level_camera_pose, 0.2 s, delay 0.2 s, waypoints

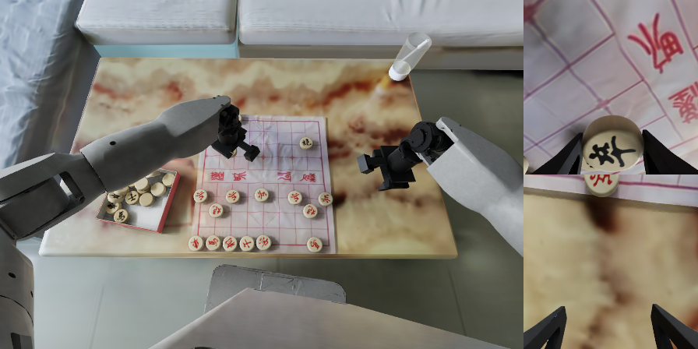R 335 683 268, -14 99 -5, -9 4 100, 67. L -100 763 393, -2 100 0, -58 -2 -81, 45. Base. Head 8 68. Camera 822, 0 93 38, 100 0 0
R584671317486599495491504600067 L475691348498600500442498419045 B500500500 E500500

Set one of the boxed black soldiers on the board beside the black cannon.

R584671317485599495491503600068 L478693349499600498442498419040
